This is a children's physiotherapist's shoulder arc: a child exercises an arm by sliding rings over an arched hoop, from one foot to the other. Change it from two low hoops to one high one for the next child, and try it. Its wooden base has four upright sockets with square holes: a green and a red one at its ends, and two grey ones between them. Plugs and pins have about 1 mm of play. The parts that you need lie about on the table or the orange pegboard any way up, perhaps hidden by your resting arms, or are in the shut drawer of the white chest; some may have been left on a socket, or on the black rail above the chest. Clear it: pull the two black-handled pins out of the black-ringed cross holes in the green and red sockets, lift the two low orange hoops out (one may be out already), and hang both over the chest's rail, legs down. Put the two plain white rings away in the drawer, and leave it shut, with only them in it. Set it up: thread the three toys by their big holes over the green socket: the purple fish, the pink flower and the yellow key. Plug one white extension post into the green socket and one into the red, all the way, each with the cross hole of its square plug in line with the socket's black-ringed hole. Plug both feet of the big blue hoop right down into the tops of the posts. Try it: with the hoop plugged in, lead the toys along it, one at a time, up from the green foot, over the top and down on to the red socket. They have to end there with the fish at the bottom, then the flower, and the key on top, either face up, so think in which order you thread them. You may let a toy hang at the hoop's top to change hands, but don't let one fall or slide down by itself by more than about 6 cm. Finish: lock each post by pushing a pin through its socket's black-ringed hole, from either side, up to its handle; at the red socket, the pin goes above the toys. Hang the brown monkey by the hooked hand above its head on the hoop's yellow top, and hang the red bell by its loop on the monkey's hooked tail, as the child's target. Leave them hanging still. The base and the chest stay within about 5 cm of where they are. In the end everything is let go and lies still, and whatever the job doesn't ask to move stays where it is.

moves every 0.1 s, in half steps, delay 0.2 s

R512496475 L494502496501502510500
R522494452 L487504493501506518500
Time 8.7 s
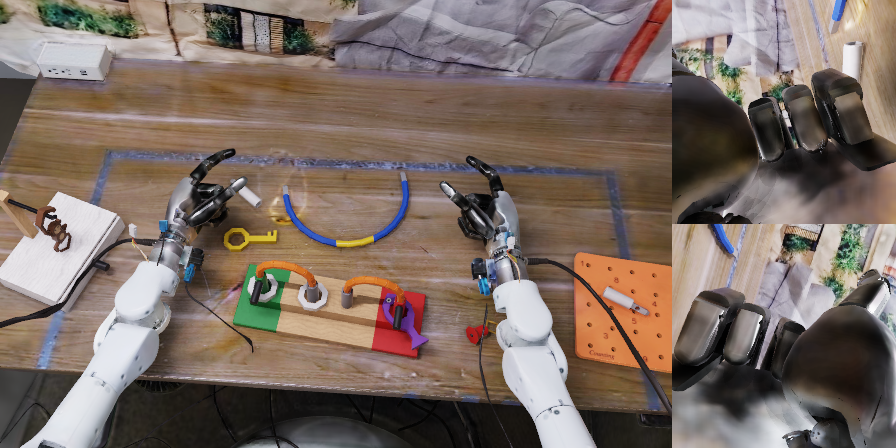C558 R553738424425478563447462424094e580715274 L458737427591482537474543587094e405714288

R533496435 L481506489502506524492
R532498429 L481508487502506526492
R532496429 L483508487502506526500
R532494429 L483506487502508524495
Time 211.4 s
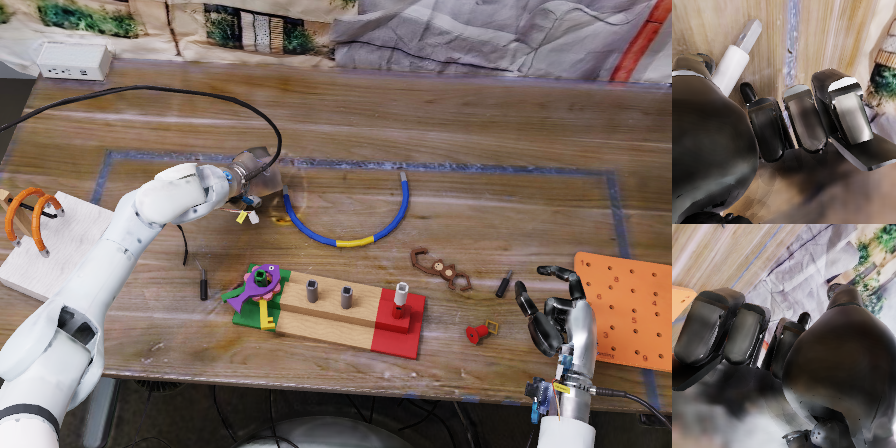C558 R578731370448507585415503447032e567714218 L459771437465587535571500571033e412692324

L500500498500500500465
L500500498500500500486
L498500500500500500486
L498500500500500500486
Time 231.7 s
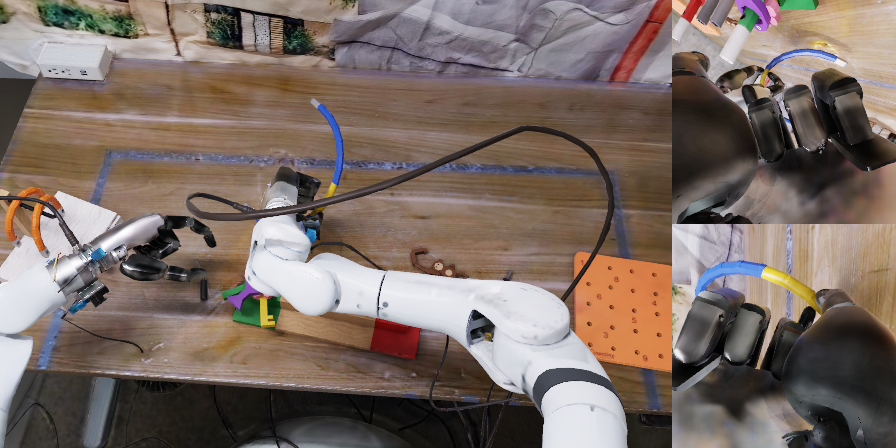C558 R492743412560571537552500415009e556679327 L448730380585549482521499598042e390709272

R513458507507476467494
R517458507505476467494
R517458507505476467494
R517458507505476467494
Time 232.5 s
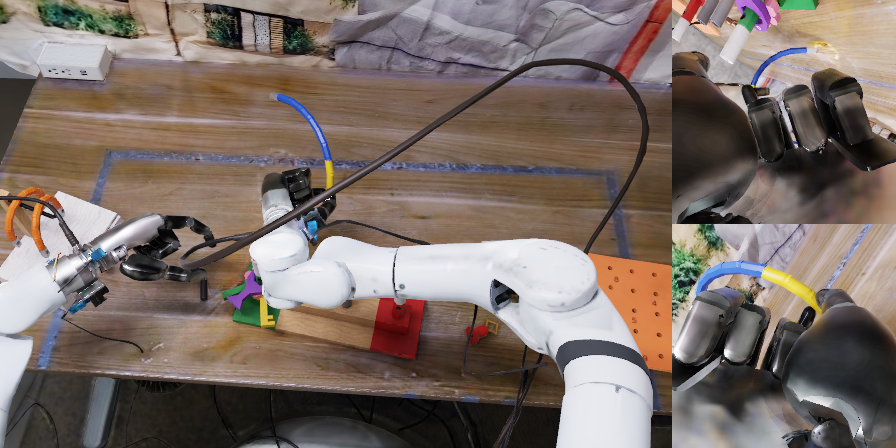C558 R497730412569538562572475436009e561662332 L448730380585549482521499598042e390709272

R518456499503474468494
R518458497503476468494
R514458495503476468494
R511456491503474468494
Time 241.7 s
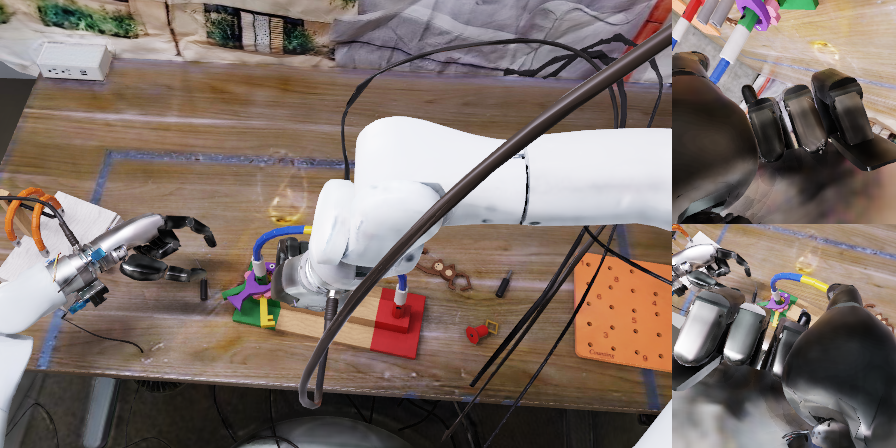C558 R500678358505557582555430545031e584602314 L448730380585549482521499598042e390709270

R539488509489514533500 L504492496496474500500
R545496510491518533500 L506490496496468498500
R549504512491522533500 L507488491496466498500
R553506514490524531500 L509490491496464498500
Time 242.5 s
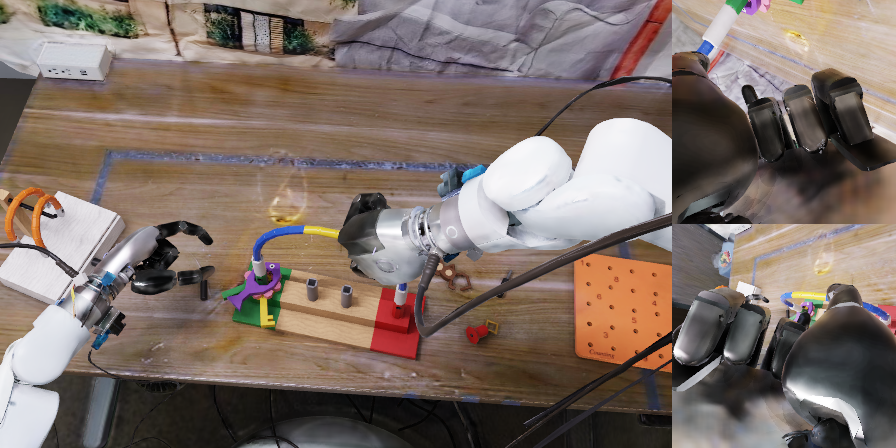C558 R518676363497567574590469531031e614622290 L449728380586549517477505597042e397712245

R569530508492532521500 L535518485504466496500
R569532506491532519500 L541528481505468494500
R542522501493520513500 L533526483502482494500
R539522505489520507500 L526538478505484492500
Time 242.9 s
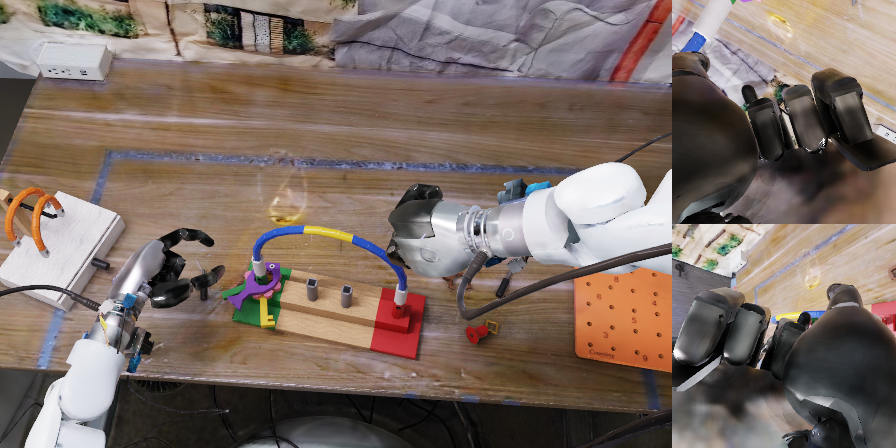C558 R532680365504570571598484511031e620630277 L453731379579546540454502589042e407713234

R524514502497514508500 L509526487508488495500
R543516507501520514500e494464424 L518554474503484492500
R532512499501516514500e496468424 L509534485506486496500
R554524502499526518500e495482414 L510552473505486492500e522496480
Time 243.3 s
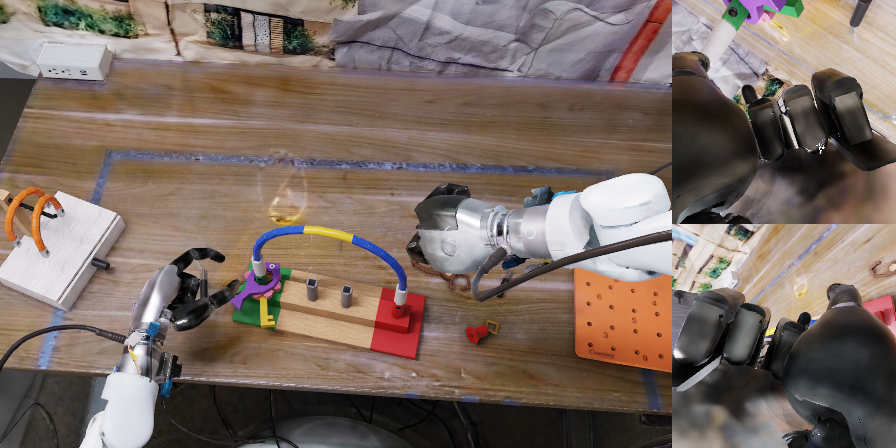C558 R537683366507574567599487503031e620630272 L455736376576541551444499583042e415713227

R571534508492536521500e496492424 L494558470511480489500e523498486
R565536507491532517500e497498436 L498552474505486492500
R557532505493526513500e498502450 L505530486
R542526503495518510500e499504462
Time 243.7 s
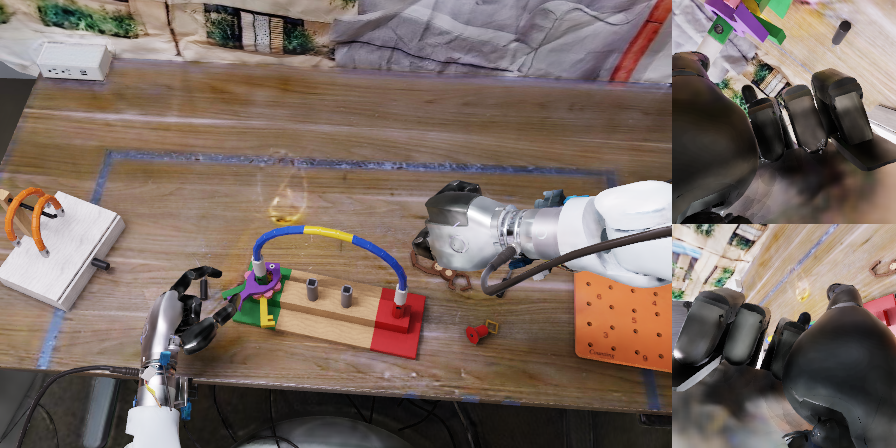C558 R541684367509575566600493495031e620628266 L455746371572534561436499577042e420713225

R526518500496510506500
R512508499
hold
hold
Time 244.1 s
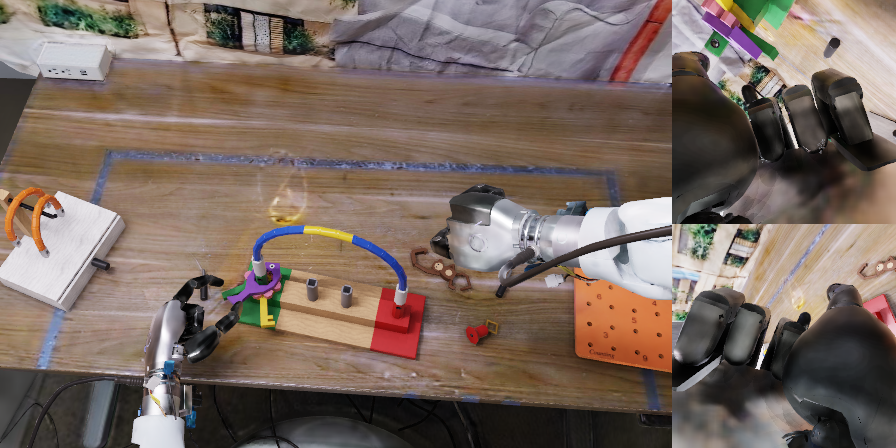C558 R546687367510577563599497487031e620628262 L455746371572534561435499576042e421713224

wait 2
Re500500500
R502500504e500498502
R504498506500502500500e500498504
R507498507498504500500e500498506
R509496509e501496508
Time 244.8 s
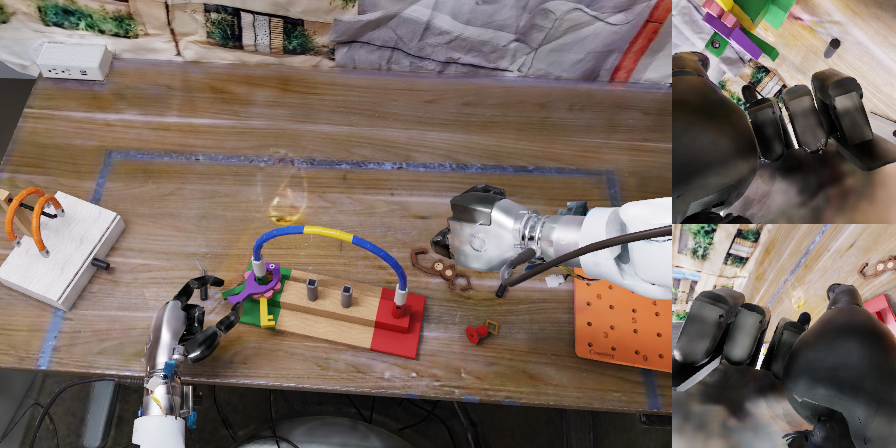C558 R546687368510577563599497487031e620628262 L456746371572533561436499576042e421713224

R511498511498504500500e501494510
R513498513496506500500e501494512
R513498515496506500500e499494516
R515496517496504500500e499496518
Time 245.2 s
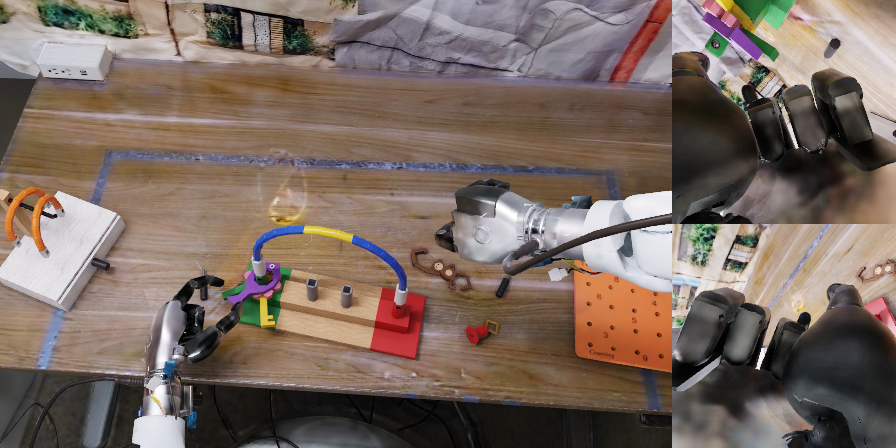C558 R548687370512578561599498484031e620627263 L456746371572533561436499576042e421713224

R513498517494504500500e500496520
R514498521494506502500e500496522
R512498523496506502500e500498522
R512500523494506502500e500500524
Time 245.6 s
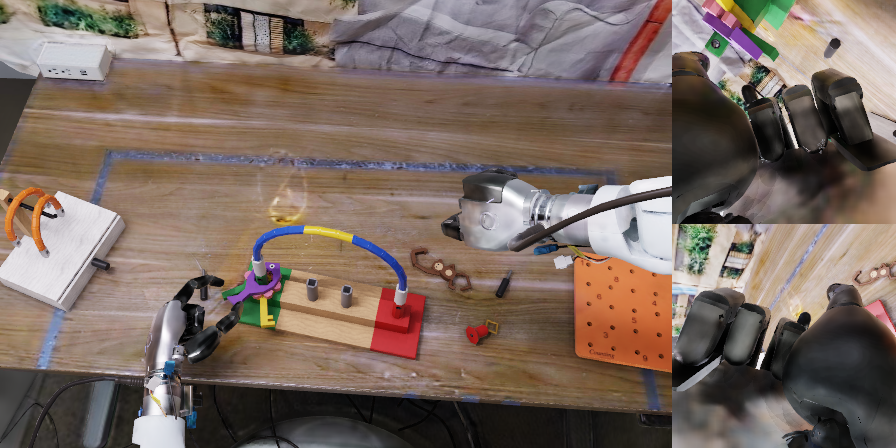C558 R551686373513580558598498481031e620627267 L456746371572533561436499576042e421713224

R508500521494506502500e500502526
R508500523494506504500e498504528
R504502524494504504500e498508528
R502502524492504505500e498510530
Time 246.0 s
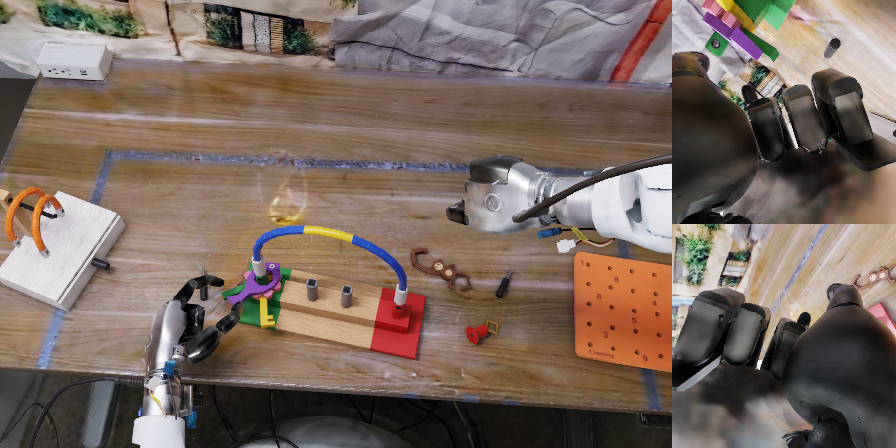C558 R553686377513583554597500477031e620627271 L456746371572533561436499576042e421713224

R498504522493504507500e498514530
R498504524495504508500e498518528
R496506522495504508500e498522526
R494506521493504511500e498524526
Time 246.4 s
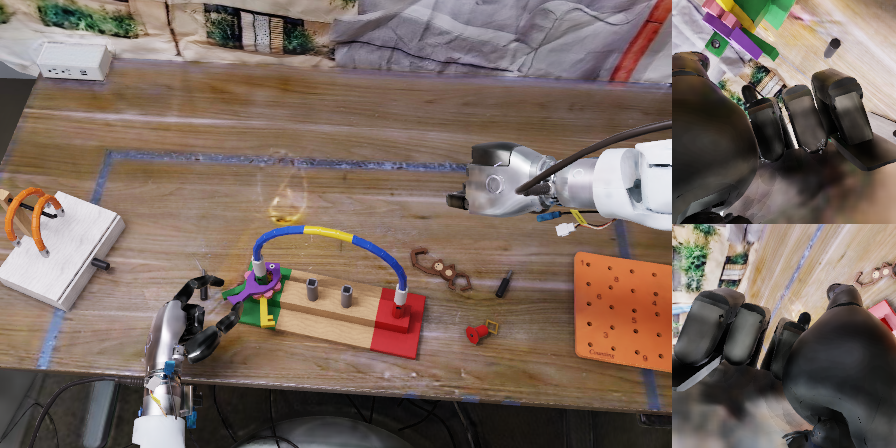C558 R553687382511586550596503474031e619629277 L456746371572533561436499576042e421713224

R491506519493504511500e498528524
R493508517493506513500e498532522
R491508515493506515500e499536518
R493508513493506515500e499538516
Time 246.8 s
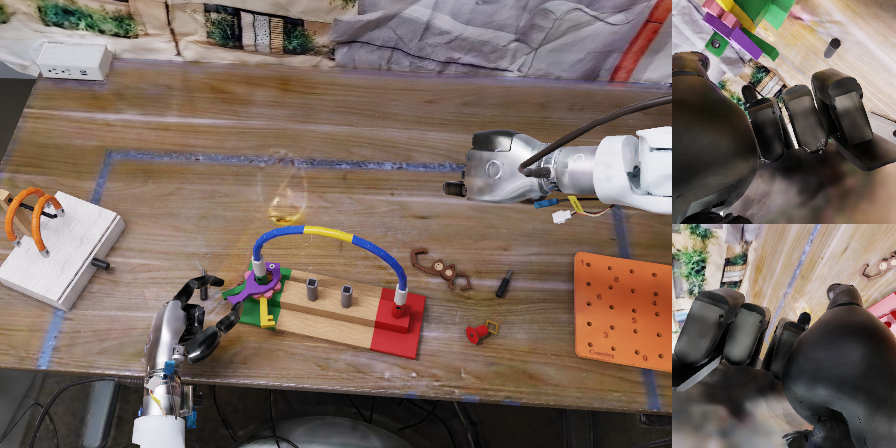C558 R551688385506589546595509470031e619634281 L456746371572533561436499576042e421713224

R495508510493504515500e499540514
R497506508493506515500e499540510
R498506506493506517500e498542504
R502506504493506517500e500544500
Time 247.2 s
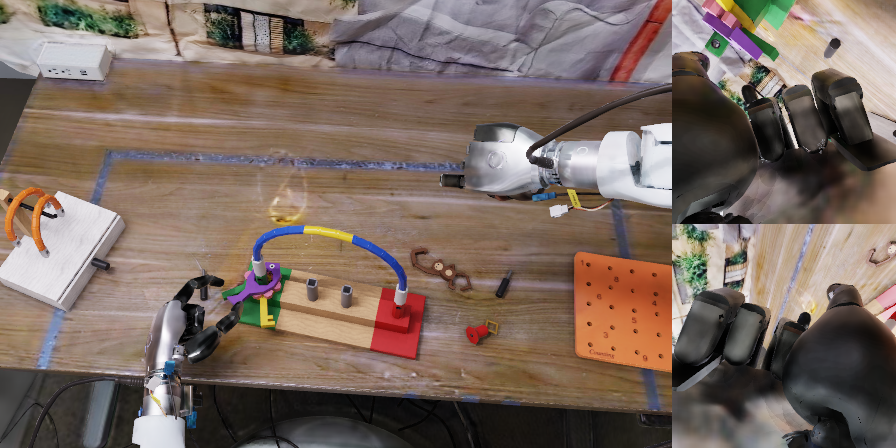C558 R550689387498591541593517466031e619642284 L456746371572533561436499576042e421713224

R506508502493508519500e500544494
R510506499493510519500e501542488
R516506497493510517500e501542486
R518504495495508516500e501540484
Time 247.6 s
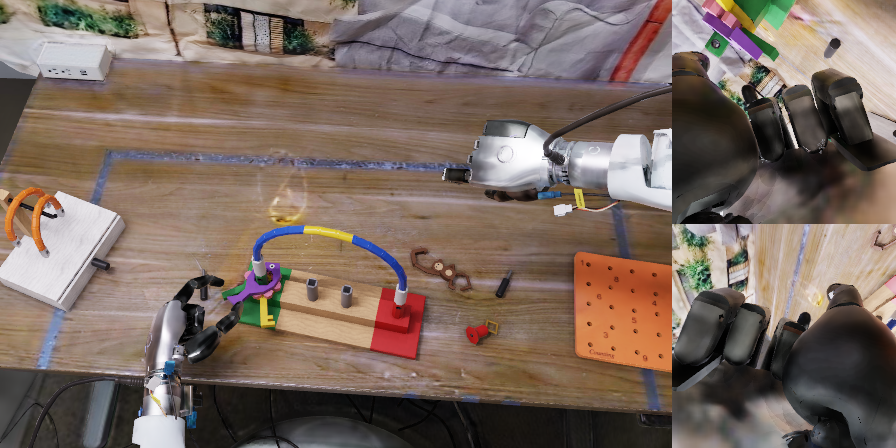C558 R551690388489592537588526460031e619649283 L456746371572533561436499576042e421713224

R521502492495510516500e500538480
R525502490495510516500e500536476
R529504490495510516500e500534476
R531504489495510514500e500530474
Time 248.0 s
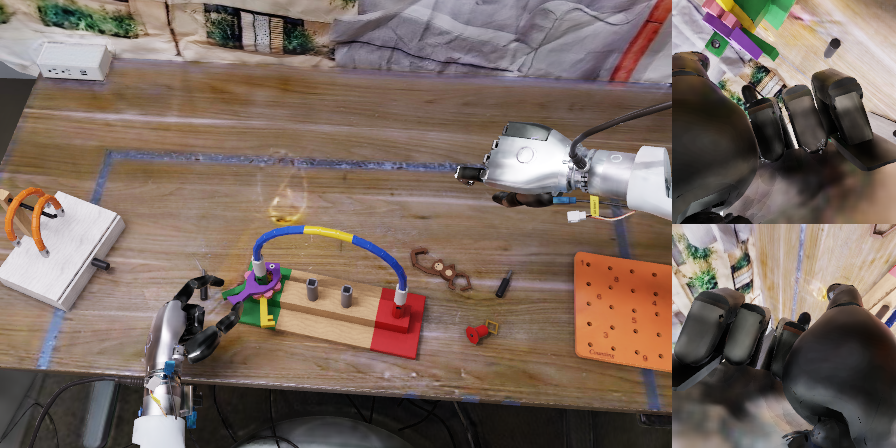C558 R555691386481592535582534454031e619656280 L456746371572533561436499576042e421713224

R533502487495510512500e500526474
R533500487497510512500e502524472
R533500487497510512500e502520470
R533500485497510510500e502518472
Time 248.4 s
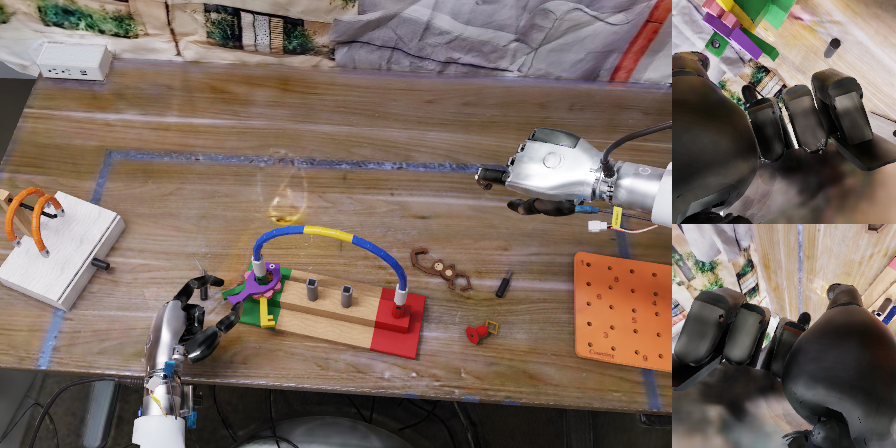C558 R561691384475591533575540448031e619662275 L456746371572533561436499576042e421713224

R531500485497510508500e500516474
R529500488499508508500e500512476
R527500488499506508500e500510480
R523500490498506506500e501508484
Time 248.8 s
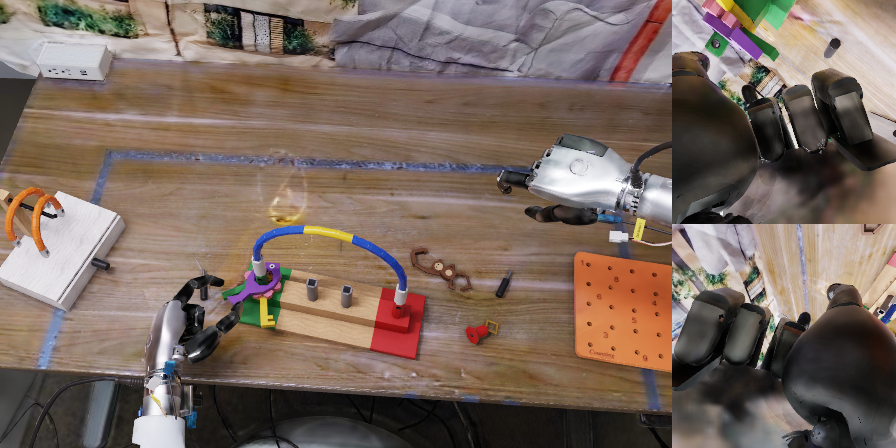C558 R567691382471590533569543443031e619665270 L456746371572533561436499576042e421713224

R517498493498504504500e501506486
R513498493e499504490
R508498495500502502500e499504492
R504498498e500502494
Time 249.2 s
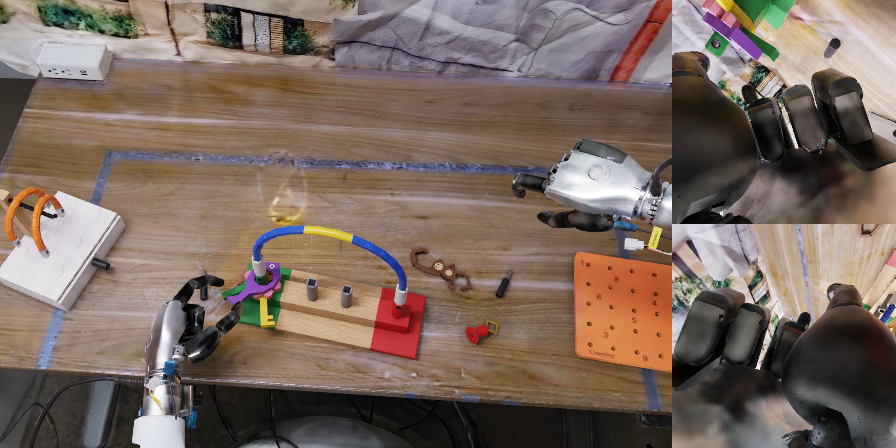C558 R571691380470589533567545440031e619666268 L456746371572533561436499576042e421713224

hold
hold
R498498500
R498498500
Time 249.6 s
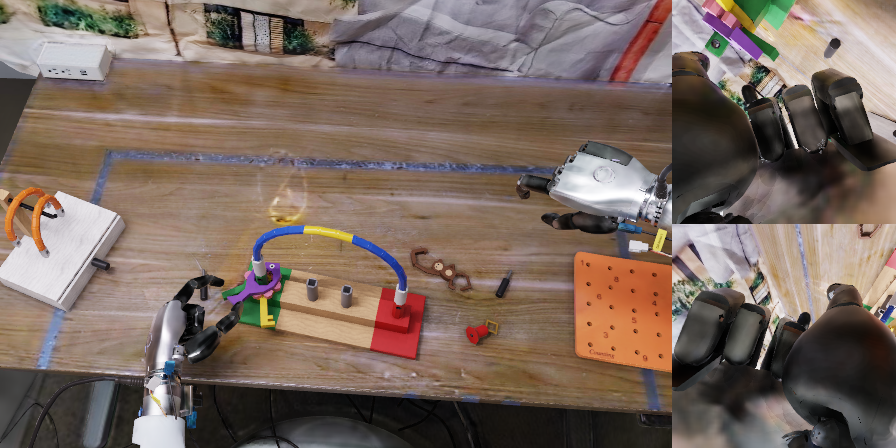C558 R571692380470589533566545440031e619666267 L456746371572533561436499576042e421713225

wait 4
L506514505502496500500
L513526511504494498500
L513524507
L511520507500496498500
L511518509
L515518511502496498500
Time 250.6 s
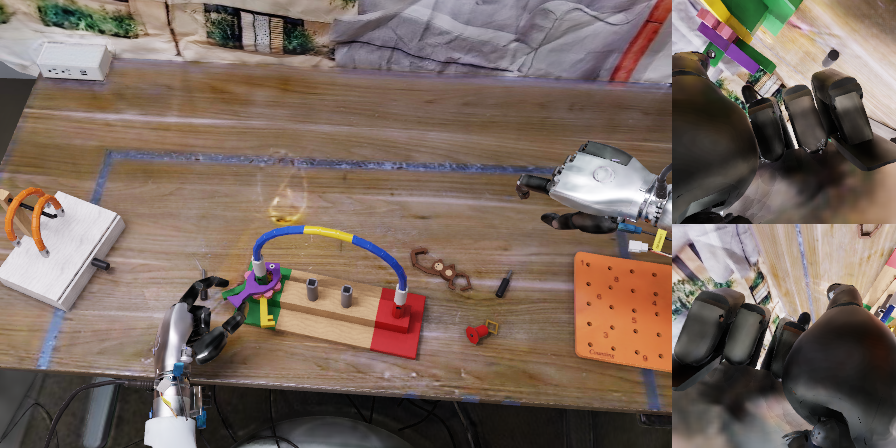C558 R571692380470589533566545440031e619666267 L457750373570532564433498574042e423715227

L511516509
L510512505
L509510507
L509508509
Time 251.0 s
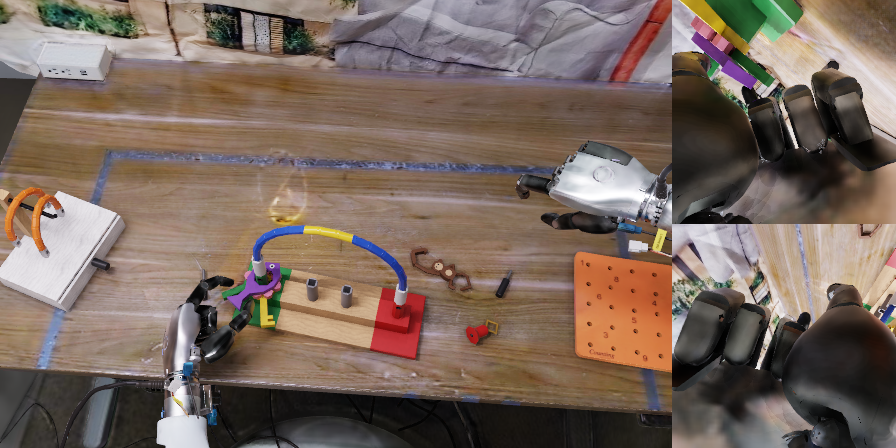C558 R571691380470589533566545440031e619666267 L459753374569530566431498573042e426717230

L511506509502498500500
L509504507
L506504504500500500460
L502502502500500500460
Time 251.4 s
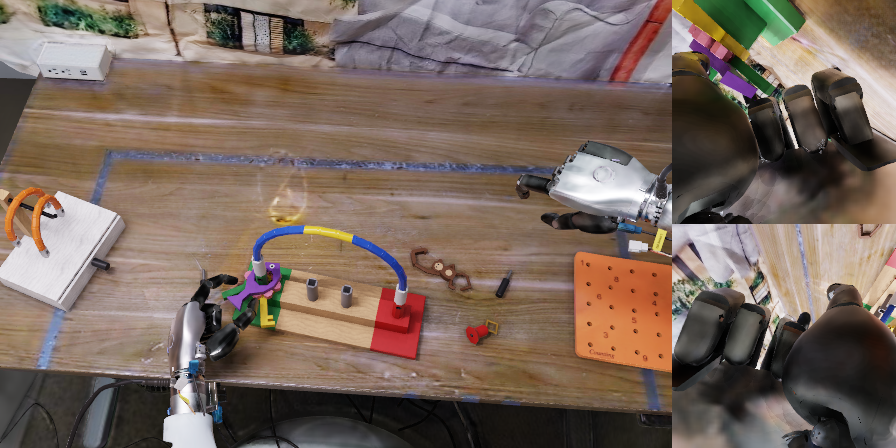C558 R571691380470589533566545440031e619666267 L461754376568530567431498572042e427717232

L500502500500500500484
L500502498498500500494
L500502498498500500494
L500500500500500500494
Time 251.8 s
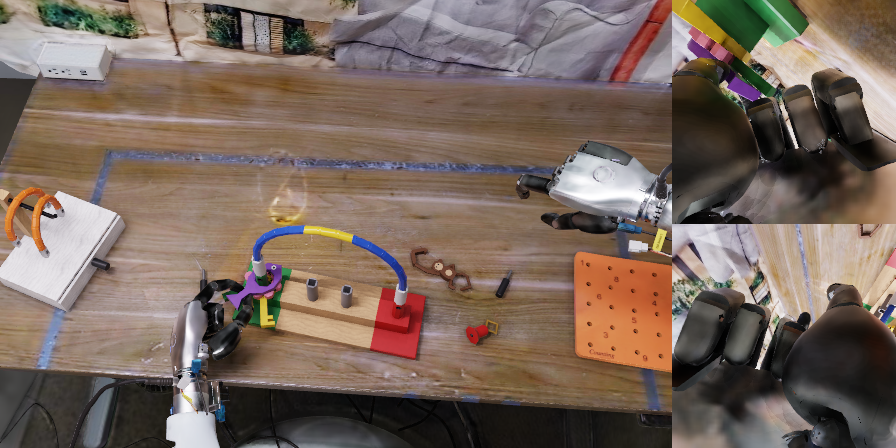C558 R571691380470589533566545440031e619666267 L461754376568530567431498572010e427718232

hold
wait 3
L494476500492506505494
L490450503487512511494
L488420505493518511494
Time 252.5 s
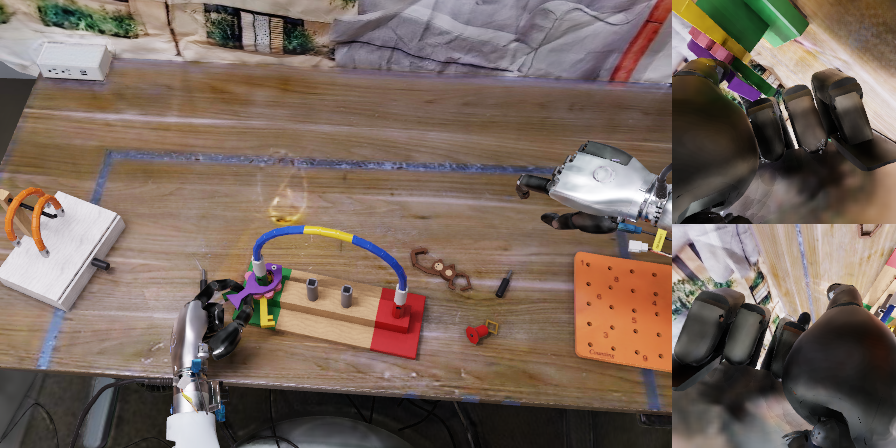C558 R571691380470589533566545440031e619666267 L461754376569533565432499573010e426717231

L489408507501520508494
L489410507502520504494
L489412507502520502494
L493426507505514518494
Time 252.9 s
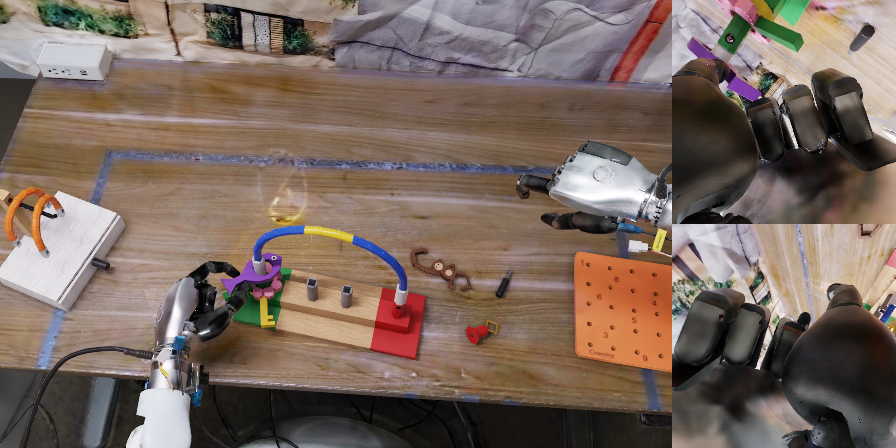C558 R571691380470589533566545440031e619666267 L461738377576538553443498582010e419715229

L495438506509508533494
L504444502509508533494
L508446499509510531494
L514442499511510533494
